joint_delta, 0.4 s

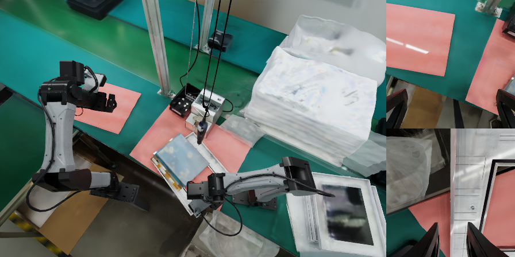R joints 102 78 46 -59 0 -37, -17 -117 53, 0 -1 -100, 74 67 0, 31. L joints 13 77 98 -84 5 11, 275 333 299, 46 -4 -89, -11 -99 -1, 98. Camera -160 -35 974, 46 1 -89, 6 -100 2

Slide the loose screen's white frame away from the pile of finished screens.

R503526441585501507499
